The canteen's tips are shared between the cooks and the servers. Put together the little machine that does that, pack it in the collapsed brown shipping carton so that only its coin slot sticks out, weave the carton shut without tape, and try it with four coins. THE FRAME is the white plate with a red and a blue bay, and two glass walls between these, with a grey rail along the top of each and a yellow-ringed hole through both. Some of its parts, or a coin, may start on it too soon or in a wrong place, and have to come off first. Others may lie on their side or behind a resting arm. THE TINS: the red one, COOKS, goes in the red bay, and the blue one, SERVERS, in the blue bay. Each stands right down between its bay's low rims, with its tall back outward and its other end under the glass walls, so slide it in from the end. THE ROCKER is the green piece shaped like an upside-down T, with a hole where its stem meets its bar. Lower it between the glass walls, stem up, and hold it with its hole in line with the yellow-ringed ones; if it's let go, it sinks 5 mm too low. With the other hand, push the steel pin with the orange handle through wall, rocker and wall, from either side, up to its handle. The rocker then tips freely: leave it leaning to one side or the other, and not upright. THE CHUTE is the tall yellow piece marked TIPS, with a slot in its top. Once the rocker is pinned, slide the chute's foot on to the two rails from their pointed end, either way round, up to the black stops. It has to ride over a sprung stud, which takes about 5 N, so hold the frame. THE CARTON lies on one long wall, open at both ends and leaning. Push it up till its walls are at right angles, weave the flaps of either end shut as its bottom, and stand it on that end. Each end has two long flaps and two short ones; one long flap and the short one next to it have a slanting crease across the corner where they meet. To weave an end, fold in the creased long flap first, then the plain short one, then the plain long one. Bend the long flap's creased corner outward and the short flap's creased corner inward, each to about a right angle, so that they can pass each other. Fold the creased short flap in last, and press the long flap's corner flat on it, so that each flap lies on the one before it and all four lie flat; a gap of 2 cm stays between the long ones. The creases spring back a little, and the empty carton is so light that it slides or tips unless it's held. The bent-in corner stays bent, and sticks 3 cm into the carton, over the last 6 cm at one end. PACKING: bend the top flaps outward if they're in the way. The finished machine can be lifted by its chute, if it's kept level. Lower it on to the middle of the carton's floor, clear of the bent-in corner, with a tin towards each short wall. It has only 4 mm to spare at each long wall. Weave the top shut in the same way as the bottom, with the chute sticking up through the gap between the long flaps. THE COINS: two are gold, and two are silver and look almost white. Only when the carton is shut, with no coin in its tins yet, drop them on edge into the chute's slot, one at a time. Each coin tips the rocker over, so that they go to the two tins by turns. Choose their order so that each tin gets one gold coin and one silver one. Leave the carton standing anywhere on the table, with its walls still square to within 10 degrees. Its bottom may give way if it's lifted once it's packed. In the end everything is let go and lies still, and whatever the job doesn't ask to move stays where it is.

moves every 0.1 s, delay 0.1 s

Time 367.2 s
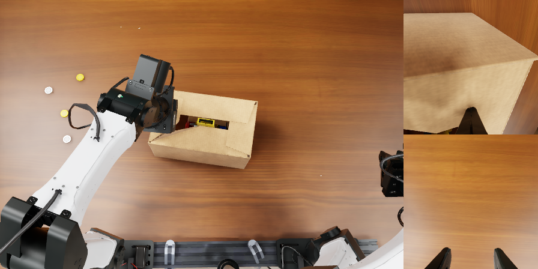C573 R604680301497564577600501503035 L484690329526590536507461592000

L497517495495500502500
L497517495495500502500
L498516495495500502500
L498516495495500502500
L498516495495500502500
L497515495495500502500
L497515495496500502500
L498515495496500502500
L498515495495500502500
L497515495495500502500
L497515495496500502500
L497515495496500502500
L497486496499500501500
L497457496502500499500
L498434490502500498500
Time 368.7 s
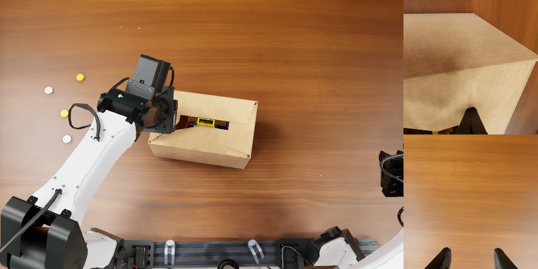C573 R604680301497564577600501503035 L484690328525591533508464593000

L501413490506501495500
L503411489507502493500
L505419487506502493500
L506440482503503493500
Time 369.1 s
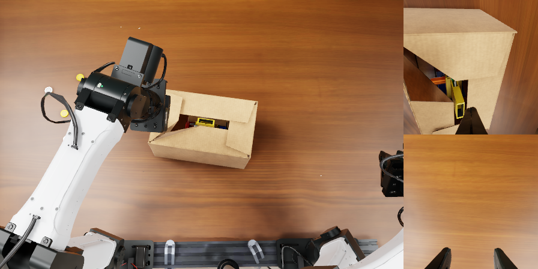C573 R604680301497564577600501503035 L482672322524593529508468594000

L507454477501503492500
L506477472497503492500
L506492469496503492500
L506508472496503493500
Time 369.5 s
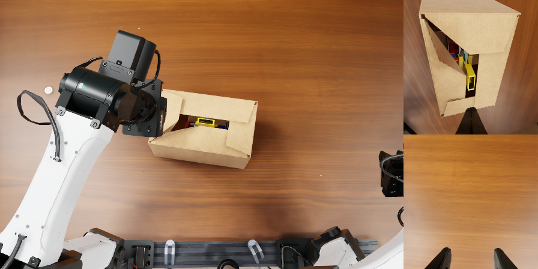C573 R604680301497564577600501503035 L482661315527593525509472595000

L505523474496503494500
L506538478496502494500
L505547477495502494500
L505541481496502495500
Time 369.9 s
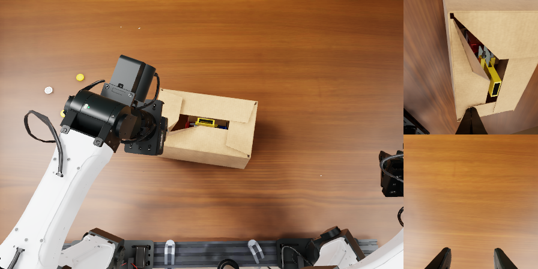C573 R604680301497564577600501503035 L482670308532593519511476597000

L505530487497501495500
L505517501500501496500
L504512511501501496500
L500503521501500497500
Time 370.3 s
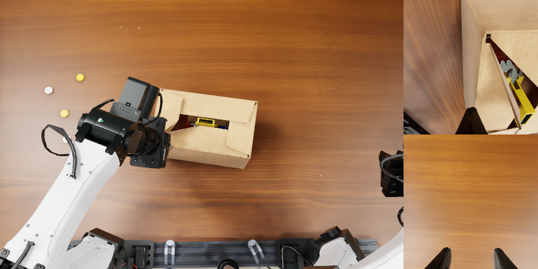C573 R604680301497564577600501503035 L483685305534593514512481597000

L495501524
L492494530
L493485536504502497500
L496484527505502497500
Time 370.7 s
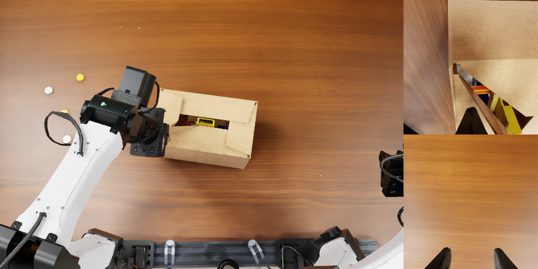C573 R604680301497564577600501503035 L481689311534593511510484598000

L499486517505502497500
L500487510505502498500
L501487510504501498500
L501488509504500498500
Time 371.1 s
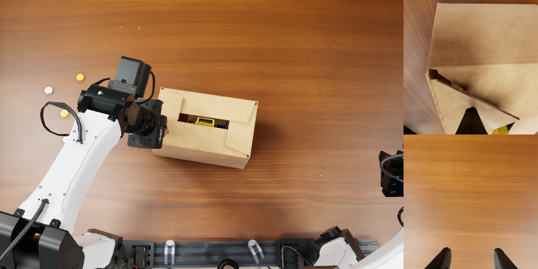C573 R604680301497564577600501503035 L481688314535593511512484598000

L500488509504500498500
L500488508504500498500
L500488508504500498500
L500488508504500498500
L500488508504500498500
L500489508504500498500
L500488508504500498500
L500488508503500498500
L500488508504500498500
L500488508504500498500
L500489508503500498500
L501485510503500498500
L501481513504499498500
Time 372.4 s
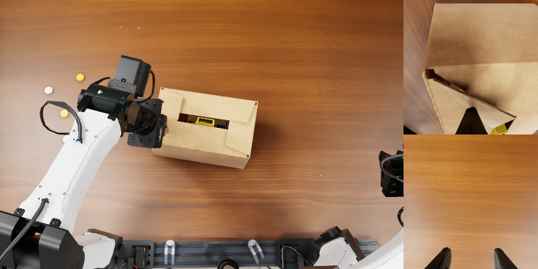C573 R604680301497564577600501503035 L481688315535593512513483598000

L501484511504499498500
L500489507503499498500
L499494503503499498500
L499495503503499498500
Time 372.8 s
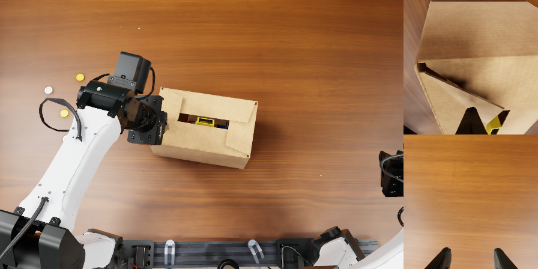C573 R604680301497564577600501503035 L481686316535593512513482598000

L499495502502500498500
L499494501
L499494502
L500494502
L500494502
L500494502
L500494502
L500494502
L500494501
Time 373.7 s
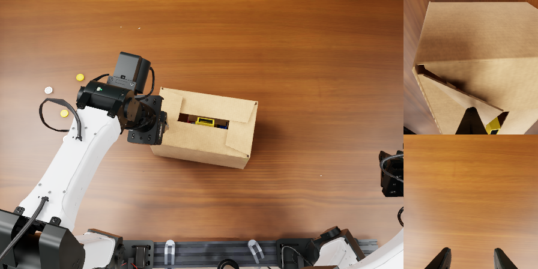C573 R604680301497564577600501503035 L481686316535593513512482598000

L500494501
L500495501
L500495501
L500495501
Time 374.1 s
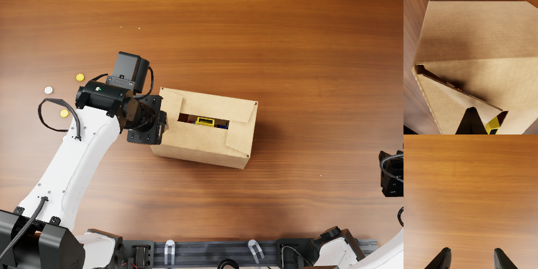C573 R604680301497564577600501503035 L481686316536592513512482598000

L500495501
L500495501
L500495501
L500495501
L500495501
L500495501
L500496501
L500497501
L500498501
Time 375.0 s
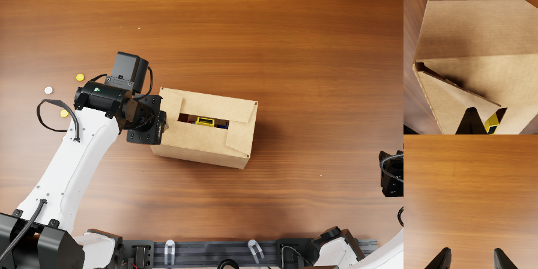C573 R604680301497564577600501503035 L481686316537592513512481597000

L500498501
L500498501
L500498501
L500498501
L500498501
L501498501
L501498501
L501498501
L499502506
L496505511
L495509515
L496513517
L498513511
L499514507
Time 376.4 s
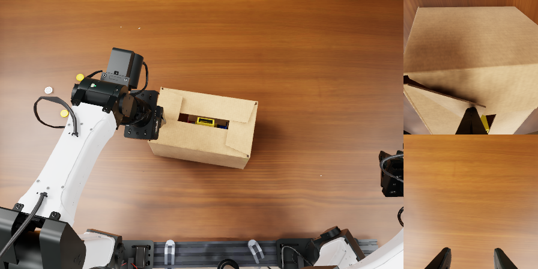C573 R604680301497564577600501503035 L479686320537592515511479597000

L500515504
L500518503
L499519498496500501500
L498522495495500501500
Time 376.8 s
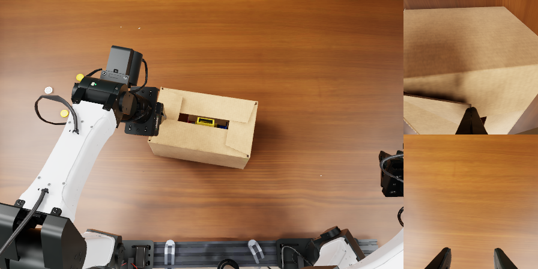C573 R604680301497564577600501503035 L479686322538591518512475596000

L498525494495500501500
L498527494494500502500
L498526493494500502500
L498524493494500502500
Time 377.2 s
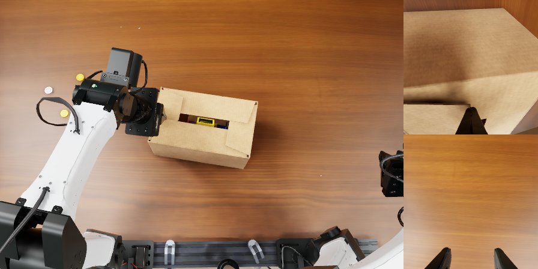C573 R604680301497564577600501503035 L479688323538590519512475596000

L498522492494500502500
L498521492494500502500
L498520492494500502500
L498520492493500502500
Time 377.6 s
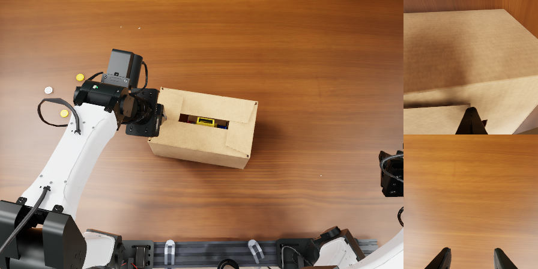C573 R604680301497564577600501503035 L479689323538590520512474596000

L498520492493500502500
L498519493494500502500
L498519492494500502500
L498519492494500502500
L498519492493500502500
L498520492493500502500
L498519493494500502500
L498519493494500502500
L498519492494500502500
L498519492493500502500
L500500500500500500500
hold
hold
hold
hold
hold
L500500500
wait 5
L500473503504500499500
L500445506507500498500
L499440508508500499500
L498450506506501499500
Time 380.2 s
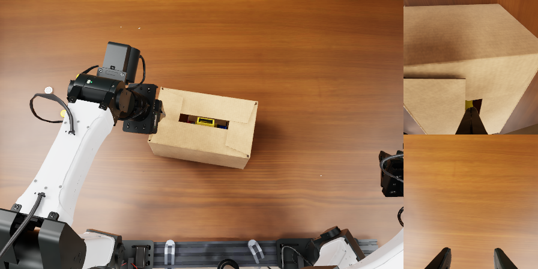C573 R604680301497564577600501503035 L479680323539590521511473595000

L492474501501505503514
L486487501500508507506
L480499504501514511505
L474509505502518515500
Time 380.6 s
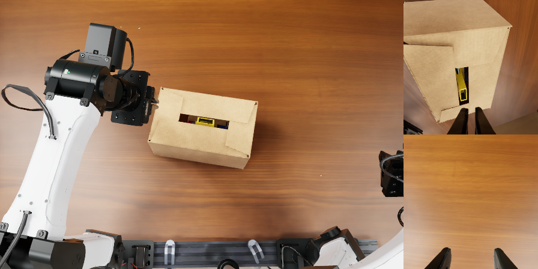C573 R604680301497564577600501503035 L476667323538590522516470594006

L465518504502524519508
L458522503503529522506
L453525502501534524510
L451526501499538525507
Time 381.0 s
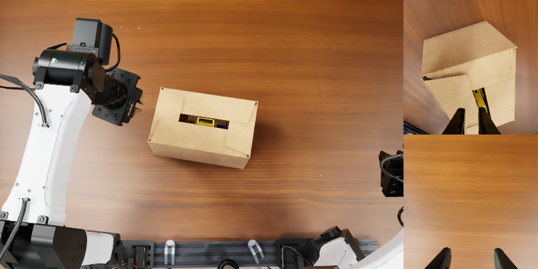C573 R604680301497564577600501503035 L466670323528594516540473587015

L449527500496541523510
L448527499494543522507
L449526498492544520510
L450525497490545518507
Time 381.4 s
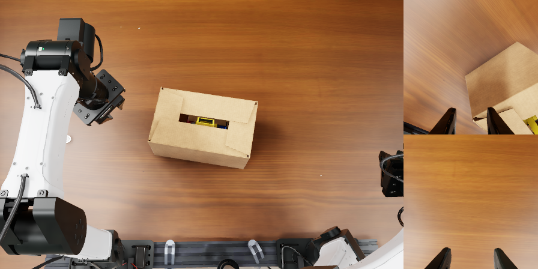C573 R604680301497564577600501503035 L451677322513599505573487567028

L450524497487545515510
L449524497485545513507
L450523497483545510509
L451522496482545507506
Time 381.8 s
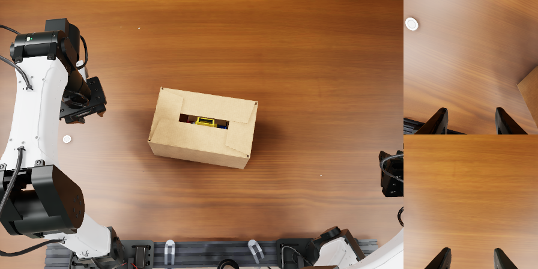C573 R604680301497564577600501503035 L439683321501600493593502537039

L452520497481545504506
L452519497480545503500
L455518497480542501500
L458517497480540499500
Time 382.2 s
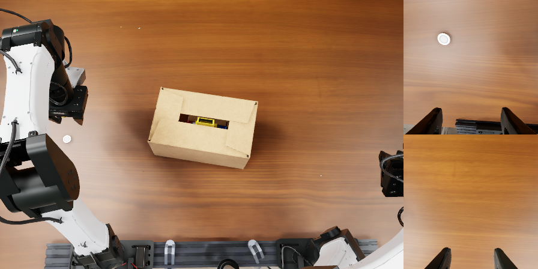C573 R604680301497564577600501503035 L423689320490596475599508491048

L464519498482534499500
L470522499484529499500
L480529501488520500500
L486535504492513501500
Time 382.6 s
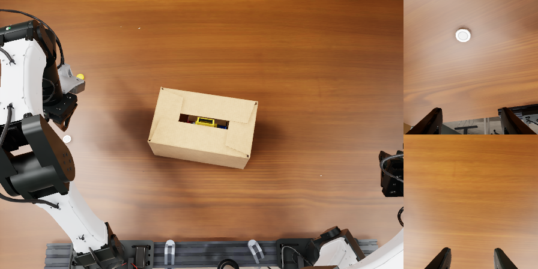C573 R604680301497564577600501503035 L414693320484592465593502463048

L492528501494507501500
L496521494493504500500
L497515492494502500500
L497513493494501501500
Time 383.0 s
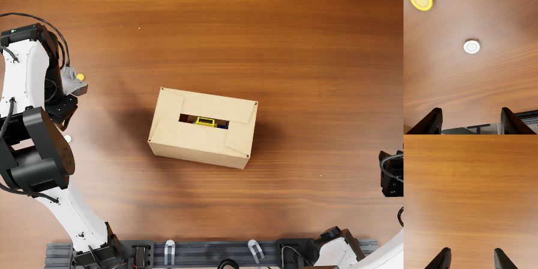C573 R604680301497564577600501503035 L412698322481592465588501453048

L498513493494501501500
L498512493494501501500
L498513493495501501500
L498513494495501501500
L498512493494501501500
L498511493494501501500
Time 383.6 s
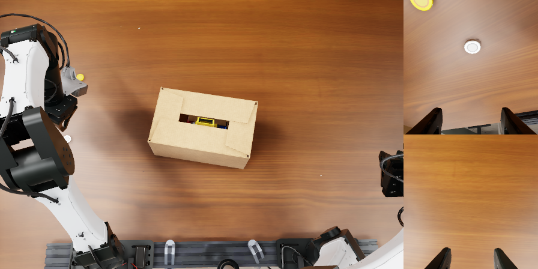C573 R604680301497564577600501503035 L411699322481592465588501453048

L498512494495501501500
L498512495495501501500
L498512494495501501500
L498512494495500501500
L499512494495500501500
L497526493495500501500
L496540492495501501500
L497538489493501500500
L498537487492501500500
